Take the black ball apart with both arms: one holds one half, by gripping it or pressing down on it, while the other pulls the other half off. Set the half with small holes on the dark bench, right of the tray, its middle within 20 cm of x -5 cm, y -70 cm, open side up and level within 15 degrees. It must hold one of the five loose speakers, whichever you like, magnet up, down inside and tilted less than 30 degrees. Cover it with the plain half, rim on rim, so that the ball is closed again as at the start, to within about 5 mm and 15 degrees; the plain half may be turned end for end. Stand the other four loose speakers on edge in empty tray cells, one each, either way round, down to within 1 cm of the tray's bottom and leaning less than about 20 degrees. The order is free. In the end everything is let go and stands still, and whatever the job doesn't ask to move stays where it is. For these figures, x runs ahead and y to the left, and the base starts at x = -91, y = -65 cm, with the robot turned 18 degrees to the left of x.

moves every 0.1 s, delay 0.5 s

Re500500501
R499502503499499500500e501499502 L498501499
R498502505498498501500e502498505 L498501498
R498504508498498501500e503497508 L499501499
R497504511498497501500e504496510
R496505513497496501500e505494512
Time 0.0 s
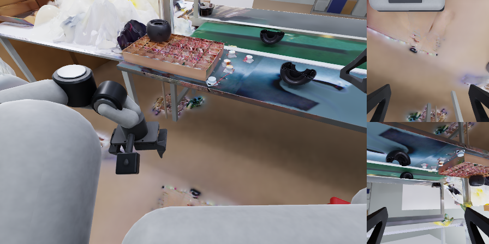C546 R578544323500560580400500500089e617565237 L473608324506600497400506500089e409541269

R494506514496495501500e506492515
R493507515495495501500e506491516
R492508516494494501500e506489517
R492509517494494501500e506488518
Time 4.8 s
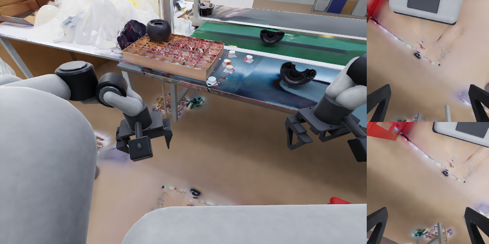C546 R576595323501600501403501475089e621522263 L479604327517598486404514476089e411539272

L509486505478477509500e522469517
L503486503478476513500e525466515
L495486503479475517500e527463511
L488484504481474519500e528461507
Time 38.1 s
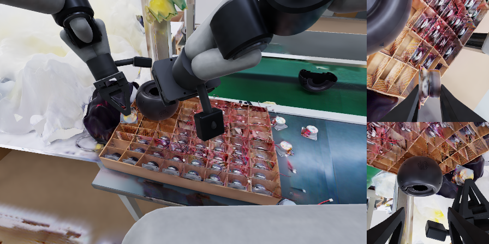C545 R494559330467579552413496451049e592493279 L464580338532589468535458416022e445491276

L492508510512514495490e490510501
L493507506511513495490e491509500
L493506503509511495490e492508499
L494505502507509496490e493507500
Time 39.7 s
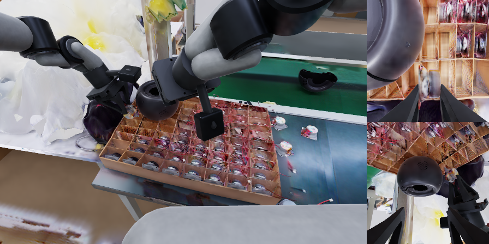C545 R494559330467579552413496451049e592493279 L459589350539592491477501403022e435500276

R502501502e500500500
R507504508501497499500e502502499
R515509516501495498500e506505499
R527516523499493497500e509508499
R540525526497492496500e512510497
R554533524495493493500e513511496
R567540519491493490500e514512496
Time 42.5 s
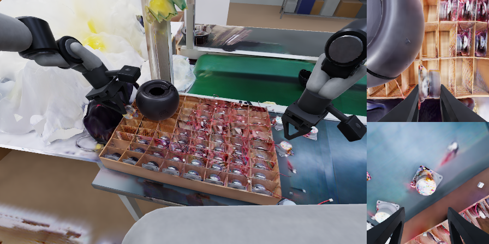C545 R574597333500600502422501438049e604505275 L459589350539592492477501403022e435500276

R501547499500509500500e502519513
R500542496499508500500e502517512
R498520497500503500500e500508506
R498504502
R497498505
R498498504
R498499504
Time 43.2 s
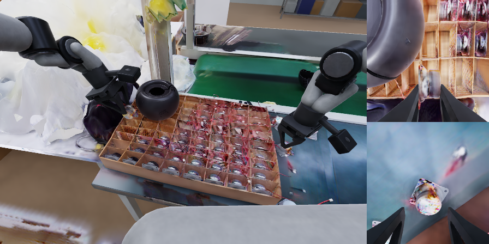C545 R576607333500600501417501444049e605509277 L459589350539592492477501403022e435500276

R498499503
R498499502
hold
hold
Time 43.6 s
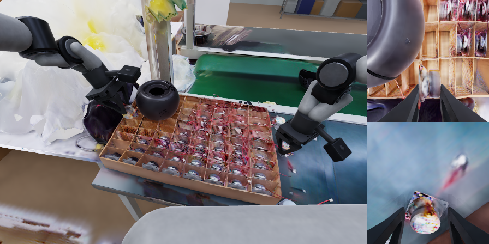C545 R576612331500600499415499447049e605511278 L459589350539592492477501403022e435500276

hold
hold
L499505500
L499509499
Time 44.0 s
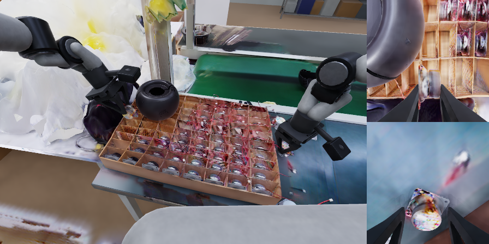C545 R575612332500600501416501446049e605511279 L459589350539592492477501403022e435500276

L499511497
L500510496
L501509497
L501510497
L500509496
L499507497
L501504500
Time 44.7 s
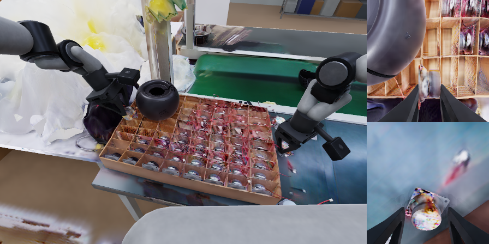C545 R575612332500600501416501446049e605511279 L458591351539592493478502402022e435501277

L502502502
L502502502
L504503501
L503505499
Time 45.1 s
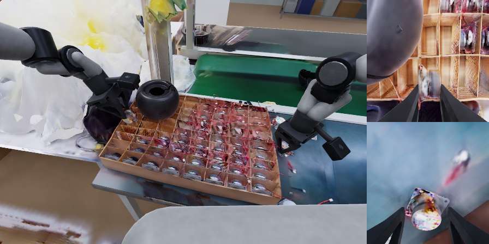C545 R575612332500600501416501446049e605511279 L457594350539592493478502402022e434502277

L503506499
L502507499
L503507499
L503506499
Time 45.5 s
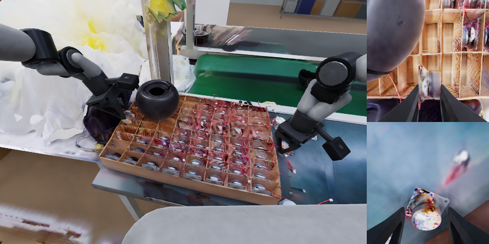C545 R575612332500600501416501446049e605511279 L457594351539592493479502402022e434503278

L503506499
L502506498
L502505498
L502503499
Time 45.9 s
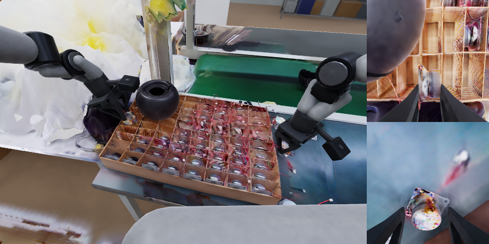C545 R575612332500600501416501446049e605511279 L457596351539592493479501402022e434503279

L502502499
L502502498
L503502498
L503502499
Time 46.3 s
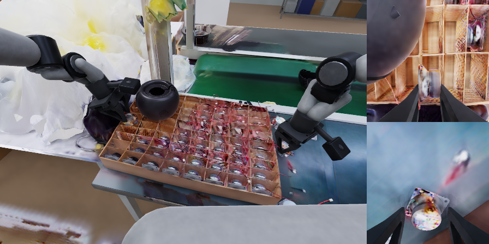C545 R575612332500600501416501446049e605511279 L457598351539592493479502402022e434504280

L503501499
hold
hold
hold
R500500500500500500472 L500500500500500500514
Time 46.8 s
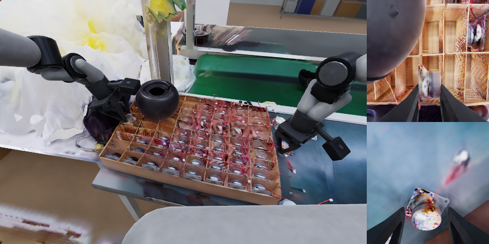C545 R575612332500600501416501446049e605511279 L457598351539592493478502402022e434504280

R500500500500500500472 L500500500500500500514
R500500500500500500486 L500500499500500500511
R500500500500500500490
R500500500500500500490
R500500500500500500490
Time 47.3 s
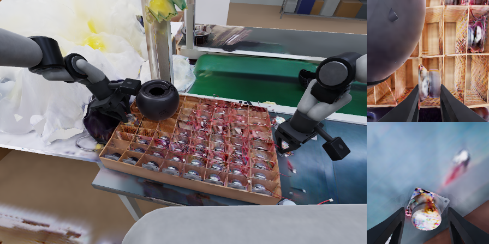C545 R575612332500600501416501446049e605511279 L457598351539592493478502402022e434504280

hold
R500487500 L500493500
R500473500 L500486500
R499464500503502502490 L501481500495495501500
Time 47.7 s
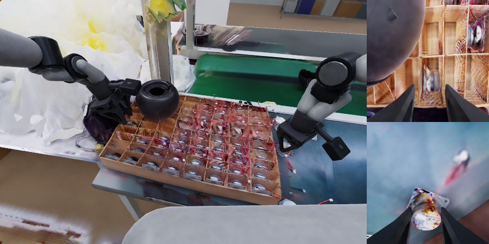C545 R575612332500600501416501446033e605511278 L457598351539592493478502402035e434504280

R501463502506504503490 L500479500490489503500
R495468500507504504490 L504480495488486504507
R488472500508504504490 L509479491488487504507
R480476500508504504490 L513479488488488504500
R476478500508504503490 L510481487488487504500
R474480499507503503490 L510481487488487504500
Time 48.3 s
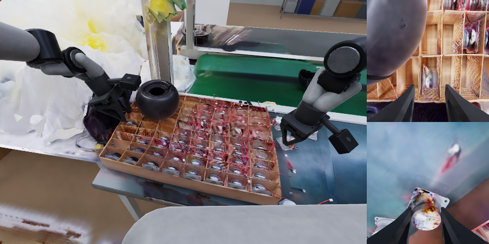C545 R575603332499600504415502447033e605507274 L457594351538592490483497402035e435502279

R475481499507503504490 L510480487487487504500
R476481499508504504490 L511480487487487504500
R475481498508504503490 L511481487488487504500
R475480499508504503490 L511481486488487503500
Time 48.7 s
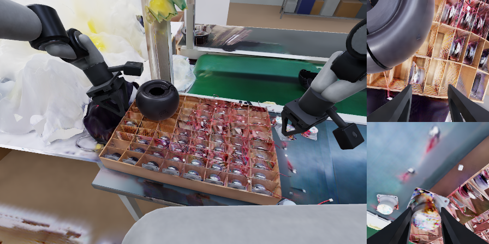C545 R568592332494599514412501453033e606502266 L458587348535592483503480402041e438497276

R475480499508503503490 L512480486487487503500
R475481498507503503490 L511480487487487504500
R474481498507504504490 L511480488488487504500e509495502
R474481499508504504490 L509480489488486504500e508495501
